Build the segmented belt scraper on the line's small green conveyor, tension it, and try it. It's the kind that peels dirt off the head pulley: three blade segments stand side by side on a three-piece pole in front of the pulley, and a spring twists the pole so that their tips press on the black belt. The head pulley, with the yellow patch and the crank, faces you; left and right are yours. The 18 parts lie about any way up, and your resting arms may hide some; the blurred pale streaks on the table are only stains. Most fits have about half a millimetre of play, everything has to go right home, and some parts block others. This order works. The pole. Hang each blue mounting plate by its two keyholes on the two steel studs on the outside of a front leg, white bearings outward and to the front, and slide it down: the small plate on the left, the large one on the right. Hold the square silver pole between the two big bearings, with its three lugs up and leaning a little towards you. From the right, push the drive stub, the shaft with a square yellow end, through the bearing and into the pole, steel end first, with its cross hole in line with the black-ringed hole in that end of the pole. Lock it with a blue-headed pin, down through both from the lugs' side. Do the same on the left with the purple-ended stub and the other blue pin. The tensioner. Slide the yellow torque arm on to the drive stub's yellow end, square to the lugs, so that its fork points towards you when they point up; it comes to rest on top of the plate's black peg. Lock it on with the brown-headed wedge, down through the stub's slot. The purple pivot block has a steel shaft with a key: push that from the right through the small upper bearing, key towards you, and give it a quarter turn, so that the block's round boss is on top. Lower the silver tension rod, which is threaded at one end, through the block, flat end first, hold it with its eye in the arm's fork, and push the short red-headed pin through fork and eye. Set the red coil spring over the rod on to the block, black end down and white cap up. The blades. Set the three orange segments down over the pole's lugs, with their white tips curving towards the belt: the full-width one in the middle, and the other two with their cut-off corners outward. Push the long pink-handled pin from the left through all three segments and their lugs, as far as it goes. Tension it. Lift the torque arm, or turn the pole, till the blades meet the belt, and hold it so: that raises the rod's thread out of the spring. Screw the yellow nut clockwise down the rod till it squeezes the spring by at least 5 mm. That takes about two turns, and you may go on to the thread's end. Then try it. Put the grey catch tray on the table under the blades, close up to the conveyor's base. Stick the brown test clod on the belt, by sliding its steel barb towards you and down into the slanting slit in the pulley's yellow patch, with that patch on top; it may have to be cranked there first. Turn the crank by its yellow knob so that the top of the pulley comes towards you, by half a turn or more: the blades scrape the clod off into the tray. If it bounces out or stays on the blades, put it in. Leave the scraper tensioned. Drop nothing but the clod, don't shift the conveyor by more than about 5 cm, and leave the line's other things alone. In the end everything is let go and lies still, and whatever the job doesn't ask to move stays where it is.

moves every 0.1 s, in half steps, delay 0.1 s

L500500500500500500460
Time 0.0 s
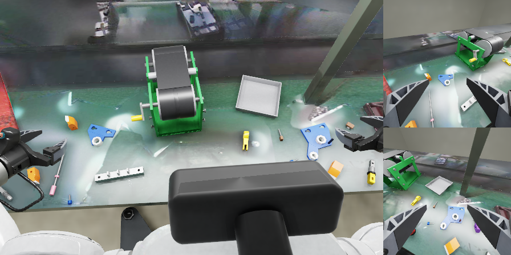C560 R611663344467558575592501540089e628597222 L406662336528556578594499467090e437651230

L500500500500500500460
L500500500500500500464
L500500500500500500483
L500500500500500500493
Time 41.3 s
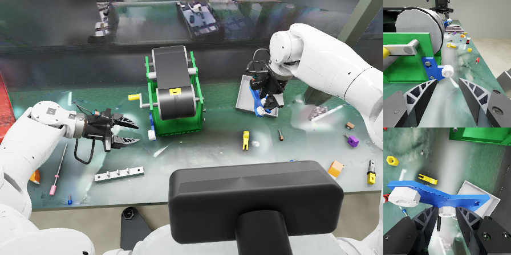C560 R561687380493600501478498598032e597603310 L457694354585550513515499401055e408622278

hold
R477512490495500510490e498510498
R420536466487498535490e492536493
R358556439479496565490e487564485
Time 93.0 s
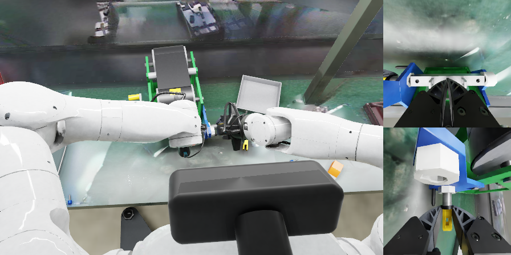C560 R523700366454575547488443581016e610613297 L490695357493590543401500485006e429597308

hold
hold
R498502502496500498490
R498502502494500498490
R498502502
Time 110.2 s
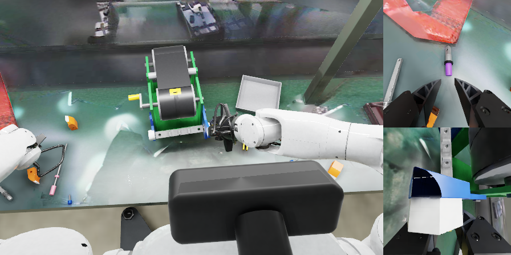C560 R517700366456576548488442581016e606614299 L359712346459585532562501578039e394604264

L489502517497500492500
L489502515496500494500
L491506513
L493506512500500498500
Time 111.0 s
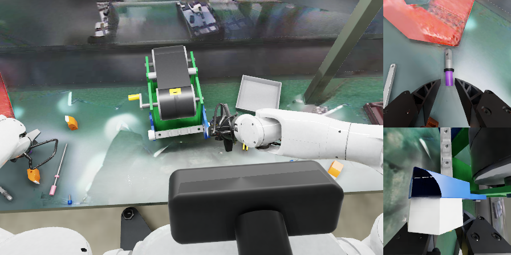C560 R517700366456576548488442581016e606614299 L354714350464589528562500579040e397607271

L496506506
L498504506
L500506504
L500508504
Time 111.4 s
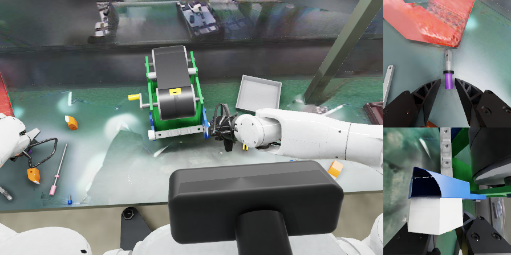C560 R517700366456576548488442581016e606614299 L353715351465590527562500579040e398608272

L498510502
L498512502
L498512500
L498512500
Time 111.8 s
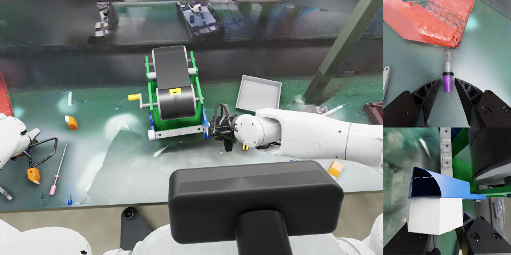C560 R517700366456576548488442581016e606614299 L353717352465589527561500579040e399610274

L498508500
L500506500
hold
hold
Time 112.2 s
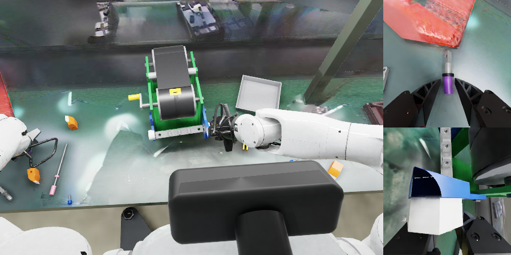C560 R517700366456576548488442581016e606614299 L352718352465589527561500579040e400611275

hold
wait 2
L500500500500500498460
L500500500500500498460
L500498500500500500473
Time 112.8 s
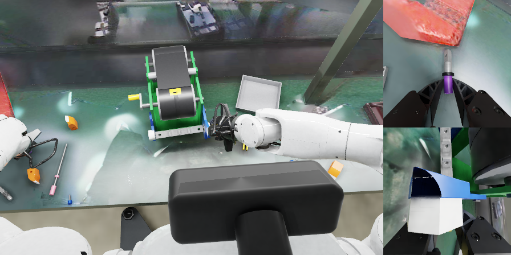C560 R517700366456576548488442581016e606614299 L353718352465590527562500579021e400611275

L502498500500500500484
L500500500500500500484
L500500502500500500484
hold
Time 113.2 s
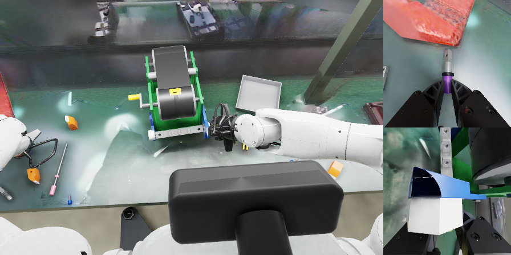C560 R517700366456576548488442581016e606614299 L353718352465590527562500579016e400611275

hold
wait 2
L500486500
L500474500
L496466502
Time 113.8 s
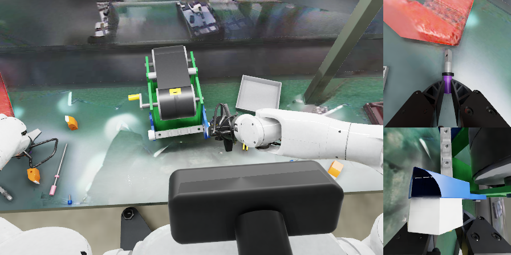C560 R517700366456576548488442581016e606614299 L353717352466590527562500578016e400610274

L496466502
L498466502
L496466502
L496470504
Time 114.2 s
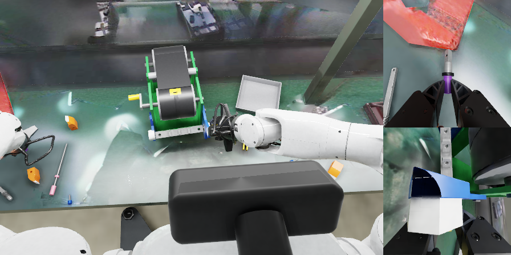C560 R517700366456576548488442581016e606614299 L353712351466590527562501578016e397607272

L496482504
L498492502
L498496500
L498496500
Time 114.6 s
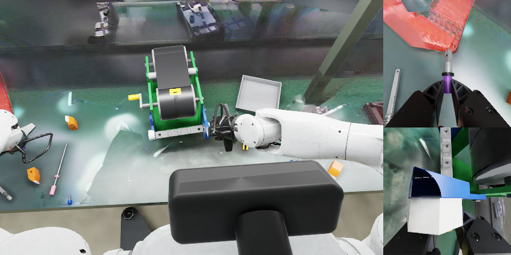C560 R517700366456576548488442581016e606614299 L353709352466590527562500578016e396605271

L496496500
L496496502
L496496502
L498496502
L498496502
L498496502
L498496502
L498496502
L498496502
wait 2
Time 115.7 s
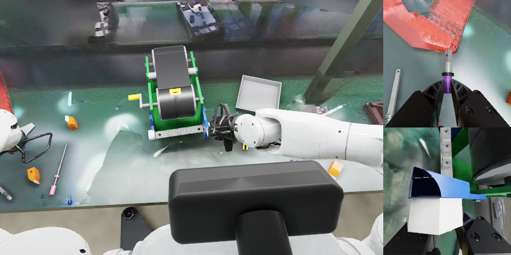C560 R517700366456576548488442581016e606614299 L353709352466590527562500578016e396605271

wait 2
L498500500e500500500
L496502498498502504490e500502500
L492504495497506508490e500502500
L491508491495510512490e500504498
L489508487493512514490e500506498
L487508487491514517490e500508496
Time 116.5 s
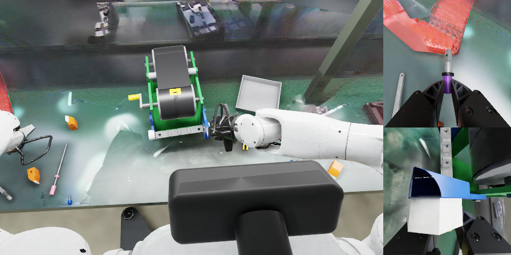C560 R517700366456576548488442581016e606614299 L351709351461588527566506575016e396605270

L483508489490516521490e502508496
L485508491490520523490e502510496
L487506491488524525490e500510496
L488504493490526527490e500510494
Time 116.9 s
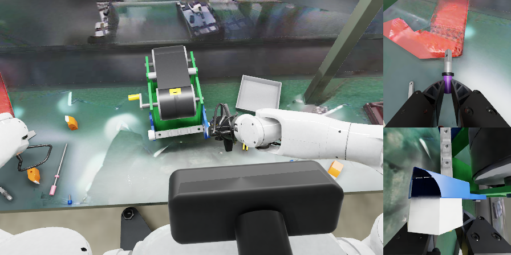C560 R517700366456576548488442581016e606614299 L346709349450583527572522565016e396607270

L490502499490526529490e502510494
L492502501490528531490e502512494
L497498508490532531490e502512494
L505496512490536531490e503512492
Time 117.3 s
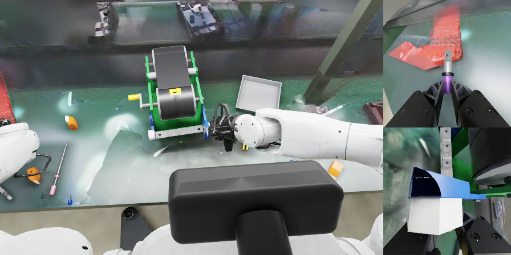C560 R517700366456576548488442581016e606614299 L344708350439572533576543548016e397609269

L511494519493536534490e503514492
L520494524493538534490e503514492
L534494527494540532490e503514490
L542492531496542530490e503514490
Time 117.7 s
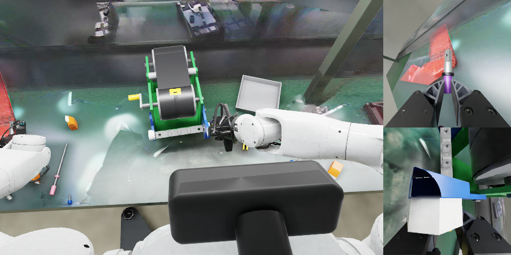C560 R517700366456576548488442581016e606614299 L346705356433557548573564525016e397611267

L552494532498544530490e503514488
L564494531500544530490e503514490
L578496530500546528490e503514490
L588498527500546526490e503514488
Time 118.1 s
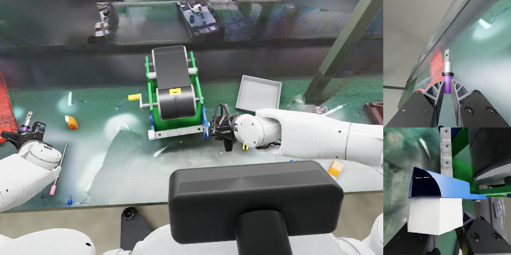C560 R517700366456576548488442581016e606614299 L357701364441543568561579503016e397614265

L595500523502546524490e503514488
L603500520502546522490e503514488
L609502512502546520490e503512488
L614502505505546518490e503512488
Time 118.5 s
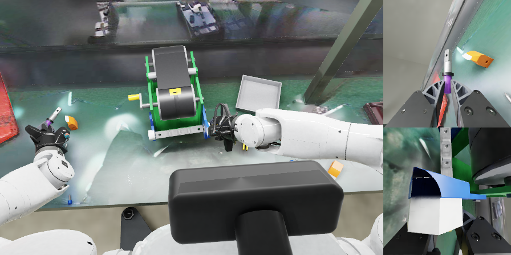C560 R517700366456576548488442581016e606614299 L377700369461532586543589487016e398616263

L617504497505546516490e503512488
L619504491505544514490e503512488
L617502485507542515490e503512490
L616504479507540513490e503512490
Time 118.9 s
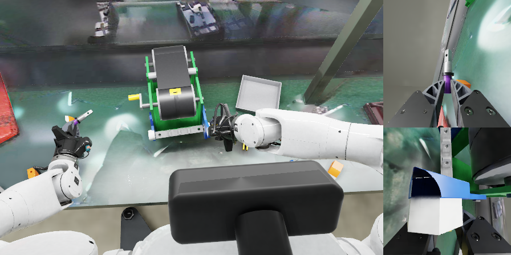C560 R517700366456576548488442581016e606614299 L401699369488524596526595480016e398618260

L610506472505538508490e503510490
L605506468506536506490e503508490
L595502467506534506490e503508490
L587504465504530506490e503506490
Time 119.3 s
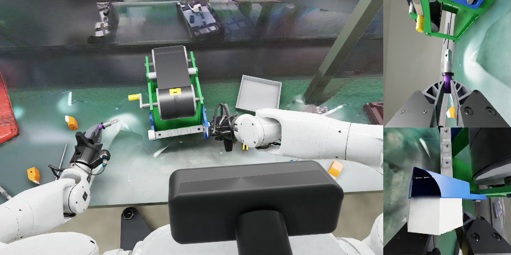C560 R517700366456576548488442581016e606614299 L423698364513519597513597480016e399620259

L577504466504526506490e503506492
L567502467504522504490e502506494
L554502470504520502490e502506494
L546502475504516502490e502506496
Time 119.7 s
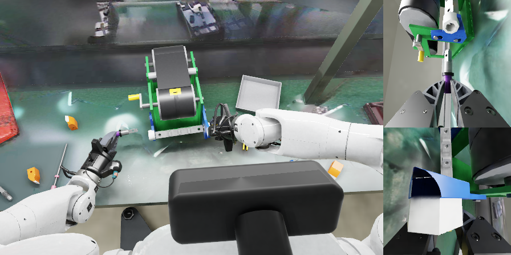C560 R517700366456576548488442581016e606614299 L438698358530517594505598481016e399620257

L531502482502510502490e502504496
L519502487e502502498
L508502495e500502500
L502504496
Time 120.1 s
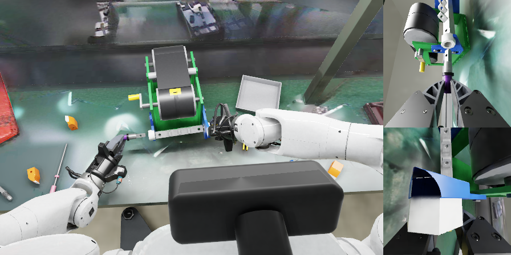C560 R517700366456576548488442581016e606614299 L444698355536515592503598482016e399621256

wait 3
R500500500500502502490
R500500498500502506490
hold
hold
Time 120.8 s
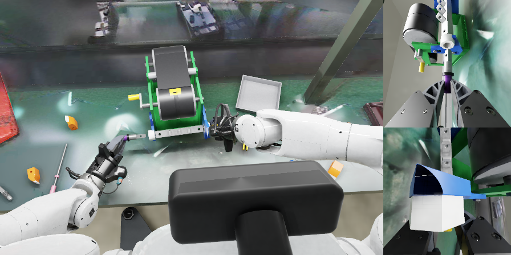C560 R518700366454575548490442581016e606615299 L444699355536516592503598482016e399621256

hold
hold
L506500500496502496490
L512498499494502494490
L510496501496500496490
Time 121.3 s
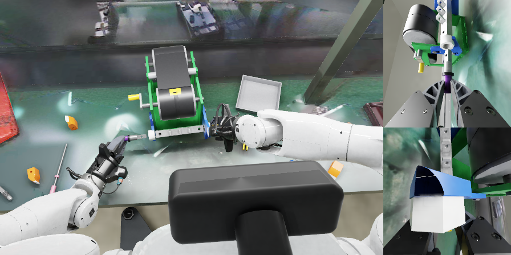C560 R518700366454575548490442581016e607615298 L445699355537517592505598480016e399621256

L510498501
L510500503
L512500503
L512498503
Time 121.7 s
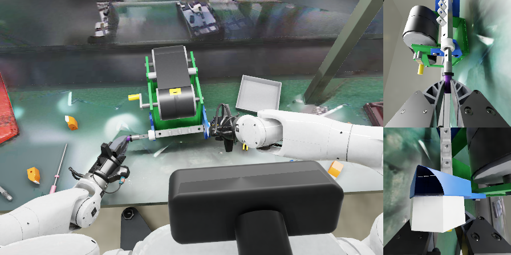C560 R518700366454575548490442581016e607615298 L446699355537517591506598480016e399621256

L512498503
L512498503
L510498503
L510498503
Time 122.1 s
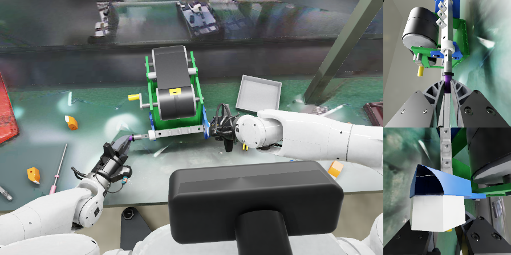C560 R517700366454575548490442581016e607615298 L448699355537517591506598480016e399621257

L512500503
L512500503
L510500503
L510500503
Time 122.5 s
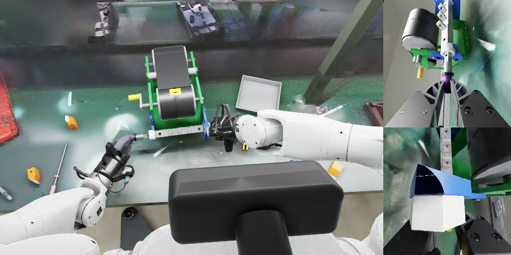C560 R517700366454575548490442581016e607615298 L450699355537517591506598480016e400622257

L512498503
L512498503
L510500503
L506500502
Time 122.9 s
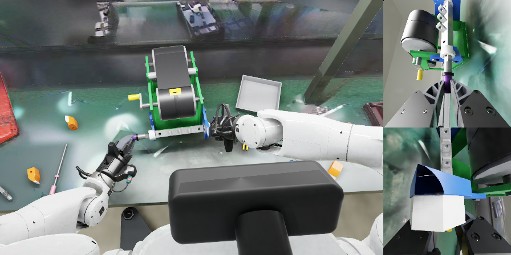C560 R517700366454575548490442581016e607615298 L452699355537517591506598479016e400622257

hold
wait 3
L502498500502500500490
L504498500506500500490
L506500500
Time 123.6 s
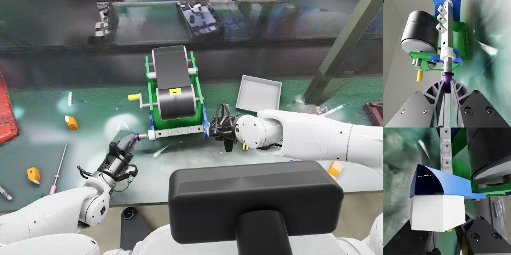C560 R517700366454575548490442581016e607615298 L452698356537516592506598481016e400623258

L506504498
L504502500
L504502500498500500490
L506502502494500500490
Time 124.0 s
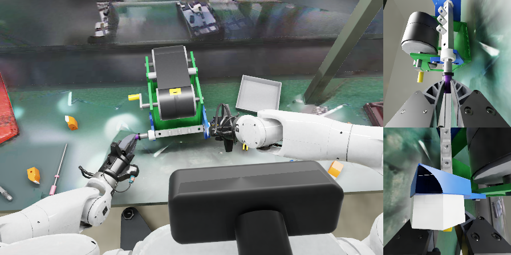C560 R517700365454575548490442581016e607615298 L453699356537515592506598482016e401624258

L508500503492500497490
L506498502
L504496500496500500490
L506496498
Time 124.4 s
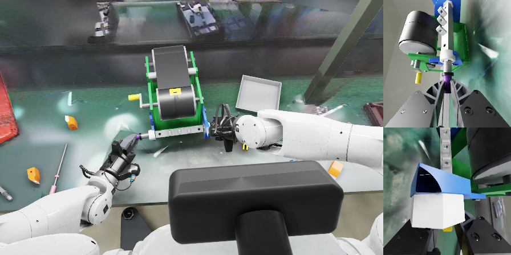C560 R517700365454575548490442581016e607615298 L454699356537518591506597478016e401623258

L508496499
L510498499502502498490
L512500499504502498490
L514500501506502498490
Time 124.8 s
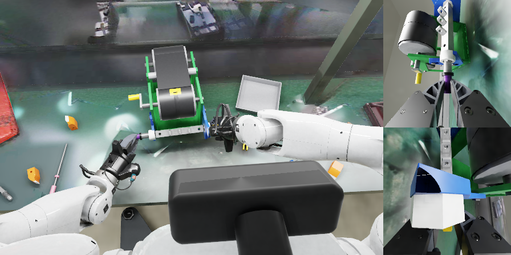C560 R518700365454575548490442581016e607615298 L454699356536519591505597478016e400623258

L514500501506500498490
L510500503
L510498503504502498490
L510498501500502498490
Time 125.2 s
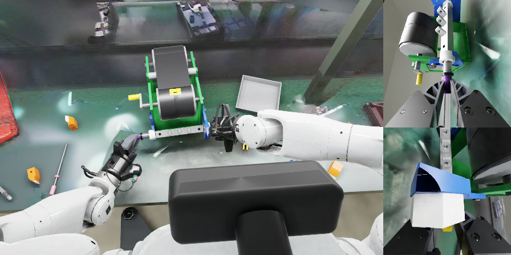C560 R517700365454575548490442581016e607615298 L455699357536515592505598482016e402624258

L510498499494502498490
L510498499
L508496499
L508498499
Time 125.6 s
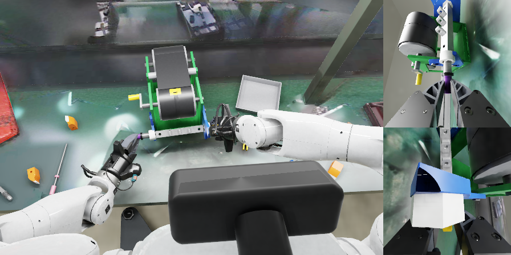C560 R517700365454575548490442581016e607615298 L455699357536517592505598480016e401624258

L510498499
L510498499
L508498499
L508498499
L510498499
L510498499
L508498499
L508498499
L510498499
L510498499
L512498499
L514496499
L516498499
L518498499
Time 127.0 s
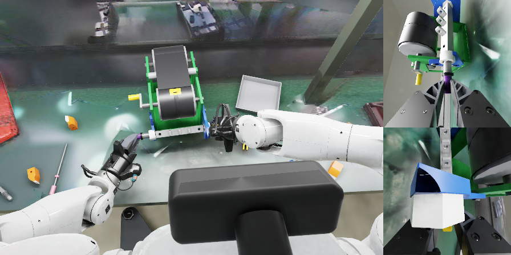C560 R517700365454575548490442581016e607615298 L455699357536517592505598480016e401624258

L518498499
L520498500
L522498502
L524498502
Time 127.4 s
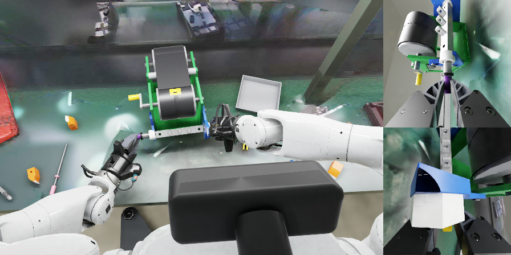C560 R517700365454575548490442581016e607615298 L455699357536517592505598480016e401624258

L526498500
L528496500
L530496498
L532496498
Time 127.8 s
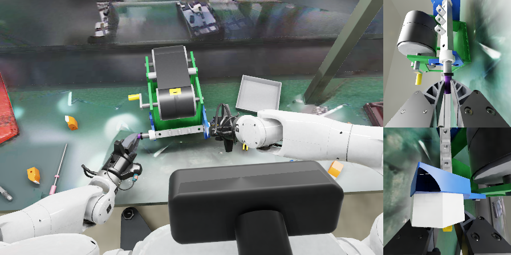C560 R517700365454575548490442581016e607615298 L455699357535517592504598480016e401624258

L534498499500504496490
L536498499500504494490
L538498499498504494490
L540498499498506494490
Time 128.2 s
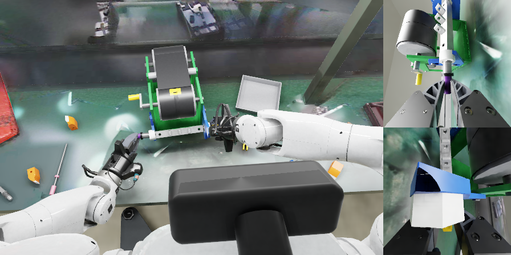C560 R517700365454575548490442581016e607615298 L455699357534517592504598481016e402624259

L540498499498506494490
L540496499498506494490
L540496497498506494490
L540496497498506494490
L540496497498506494490
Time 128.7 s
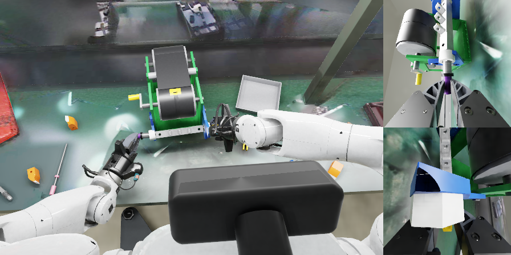C560 R517700365454575548490442581016e607615298 L455699358534517593504598481016e402624259

L540496497498506494490
L540496497498506494490
L540496497499506492490
L540496497499506492490
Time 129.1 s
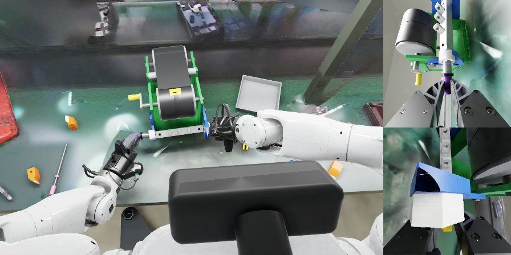C560 R517700365454575548490442581016e607615298 L455699358533517593503598481016e402624259

L540496497499508492490
L540496497498508494490
L540496497498506494490
L540496497498506494490
L540496497498506494490
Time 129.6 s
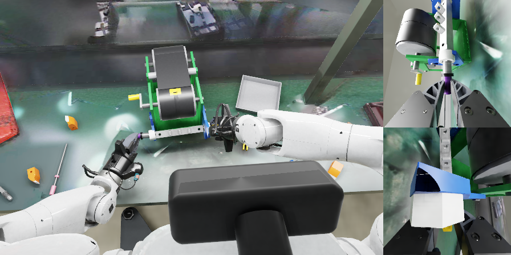C560 R517700365454575548490442581016e607615298 L455699358533517593504598480016e402624259

L540496497498508494490
L540496497498508494490
L540496497499508492490
L536496497499508492490
L533496494498506494490
L529496494498506494490
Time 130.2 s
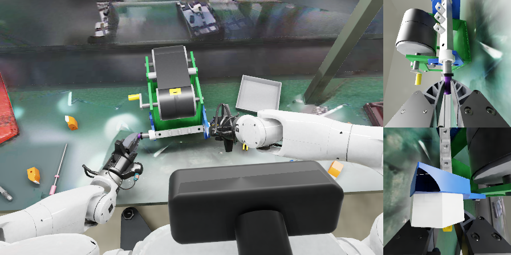C560 R517700365454575548490442581016e607615298 L455699358534517592504598480016e402624259

L527496494498506494490
L523496494498506494490
L519496493500506494490
L517496493500506496490
